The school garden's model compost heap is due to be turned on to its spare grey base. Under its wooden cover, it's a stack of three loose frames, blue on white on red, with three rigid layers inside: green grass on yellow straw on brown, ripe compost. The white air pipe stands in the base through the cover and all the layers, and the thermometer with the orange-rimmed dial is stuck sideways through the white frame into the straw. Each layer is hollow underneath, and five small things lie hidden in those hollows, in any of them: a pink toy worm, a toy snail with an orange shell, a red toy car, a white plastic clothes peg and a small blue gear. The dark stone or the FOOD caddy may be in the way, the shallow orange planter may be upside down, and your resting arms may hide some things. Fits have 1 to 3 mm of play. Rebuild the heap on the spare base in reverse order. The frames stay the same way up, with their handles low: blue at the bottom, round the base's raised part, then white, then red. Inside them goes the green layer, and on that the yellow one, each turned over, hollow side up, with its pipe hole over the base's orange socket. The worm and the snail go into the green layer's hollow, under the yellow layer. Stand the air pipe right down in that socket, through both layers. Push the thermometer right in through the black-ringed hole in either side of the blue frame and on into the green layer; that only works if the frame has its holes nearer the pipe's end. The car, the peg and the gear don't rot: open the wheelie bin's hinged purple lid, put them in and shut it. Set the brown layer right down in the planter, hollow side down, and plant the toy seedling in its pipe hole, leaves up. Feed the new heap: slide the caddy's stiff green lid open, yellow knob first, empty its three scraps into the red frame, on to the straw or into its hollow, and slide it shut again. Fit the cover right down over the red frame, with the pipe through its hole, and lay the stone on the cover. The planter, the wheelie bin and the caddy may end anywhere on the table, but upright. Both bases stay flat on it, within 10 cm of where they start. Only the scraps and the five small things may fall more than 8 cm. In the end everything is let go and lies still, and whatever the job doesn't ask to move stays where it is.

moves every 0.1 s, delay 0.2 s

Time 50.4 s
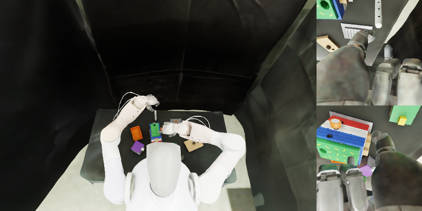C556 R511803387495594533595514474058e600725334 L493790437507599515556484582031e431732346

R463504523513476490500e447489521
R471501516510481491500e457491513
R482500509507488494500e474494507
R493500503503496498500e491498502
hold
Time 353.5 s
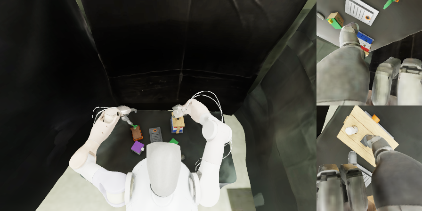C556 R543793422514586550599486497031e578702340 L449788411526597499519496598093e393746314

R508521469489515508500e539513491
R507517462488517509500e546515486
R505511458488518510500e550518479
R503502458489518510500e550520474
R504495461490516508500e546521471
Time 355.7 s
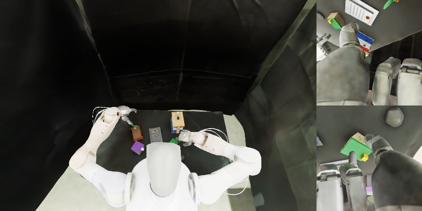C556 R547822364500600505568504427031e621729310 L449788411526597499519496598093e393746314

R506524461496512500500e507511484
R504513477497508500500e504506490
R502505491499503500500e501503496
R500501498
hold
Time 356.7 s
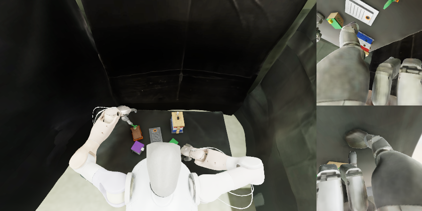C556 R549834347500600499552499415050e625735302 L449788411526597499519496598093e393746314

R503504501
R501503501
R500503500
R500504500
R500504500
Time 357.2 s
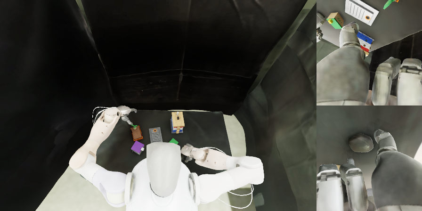C556 R550835348500600499553499415067e624736303 L449788411526597499519496598093e393746314

R500504500
R500503500
R500503500
R500503500
R500504500
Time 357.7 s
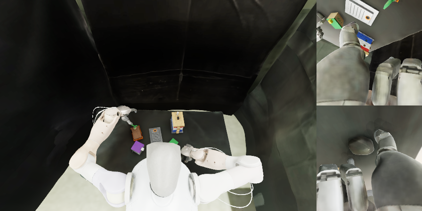C556 R551837348500600499553499415067e624736304 L449788411526597499519496598093e393746314

R500504500
R499503500
R499502499500500500493
R498501499500500500493
R498501500500500500489
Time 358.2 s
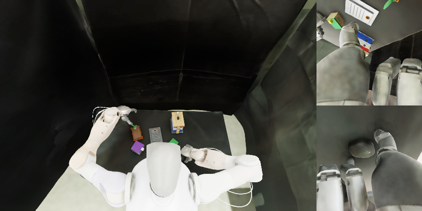C556 R550839348500600499553499415066e623737305 L449788411526597499519496598093e393746314

R498500500500500500492
R497500500500500500489
R497500499500500500492
R499500499500500500460
R500500500499500500460
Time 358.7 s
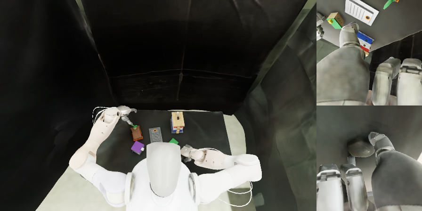C556 R549839348500600499553499415045e623737306 L449788411526597499519496598093e393746314

R500500500499500500464
R500500500500500500464
R500500500500500500464
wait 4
R500498500
R500496500
R500493500
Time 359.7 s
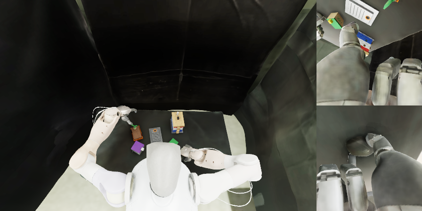C556 R549839348500600498553499415039e623737306 L449788411526597499519496598093e393746314

R500491500
R499486507
R498481512
R498482517
R498484521
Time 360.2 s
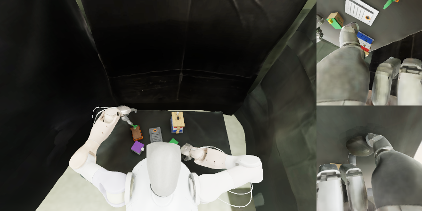C556 R549833350500600498553498415039e624735305 L449788411526597499519496598093e393746314

R497485522
R497486522
R497486522
R497486523500499500490
R497486523
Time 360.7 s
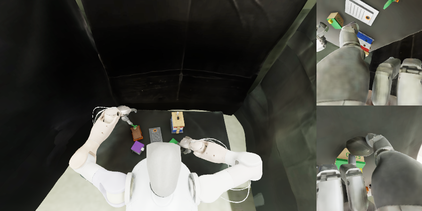C556 R548825362500600498553498415039e622732308 L449788411526597499519496598093e393746314

R497486522
R497487523
R496487523
R497489518501499500490
R498492513
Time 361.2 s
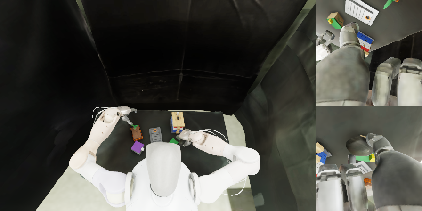C556 R547818374500600498553498415039e620730313 L449788411526597499519496598093e393746314

R498493512
R498493511
R498493511
R498493512
R498493512
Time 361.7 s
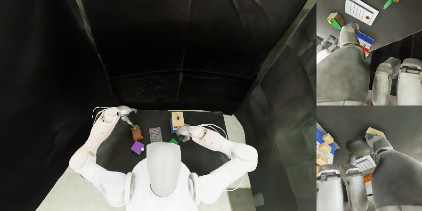C556 R546814380500600498554499416039e618729317 L449788411526597499519496598093e393746314

R498494511
R498494511
R498493512
R498492512500499500490
R499493511
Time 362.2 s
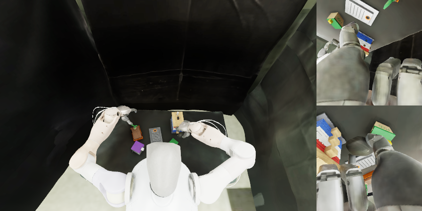C556 R546810387500600498554499416039e615727320 L449788411526597499519496598093e393746314

R499494511
R498494512
R498493512
R498493511
R498494511
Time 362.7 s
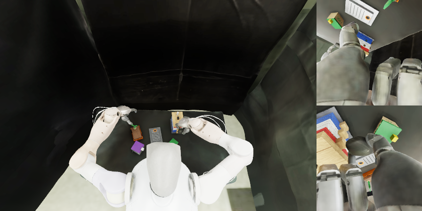C556 R545807393500600498555499416039e613726323 L449788411526597499519496598093e393746314

R498494512
R498493513
R498494511
R498495511
R498494512
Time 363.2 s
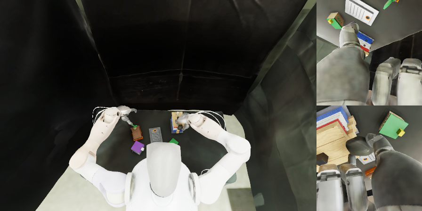C556 R545804399500600498555499416039e610725327 L449788411526597499519496598093e393746314

R498495512500499500490
R498495511
R498497506
R498499506
R499500508
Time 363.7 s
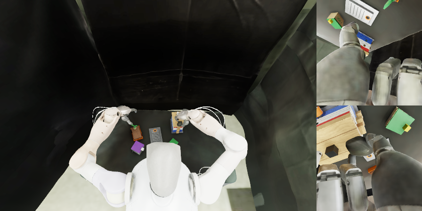C556 R544801405500600498555499417039e606725330 L449788411526597499519496598093e393746314

R498499508
R498499508
R498500507
R499500506
R499499505
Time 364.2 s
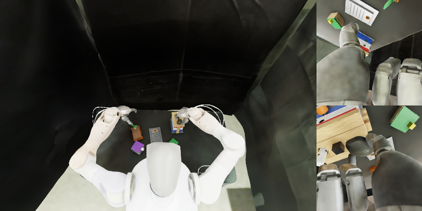C556 R544801409500600498555499417039e604725332 L449788411526597499519496598093e393746314

R499502503
R499504501
R499504501
R500504501
R500504501
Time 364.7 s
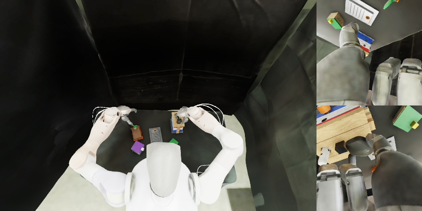C556 R544802410500600498555499417039e603725333 L449788411526597499519496598093e393746314

R500504501
R500504500
R500504500
R500504501
R500504501
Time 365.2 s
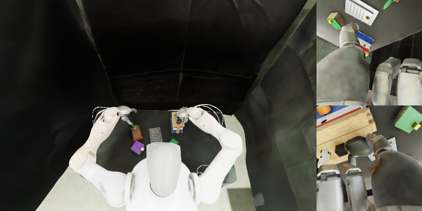C556 R544804411499600498555499417039e602726334 L449788411526597499519496598093e393746314

R500504501
R500505501
R499503500
hold
hold
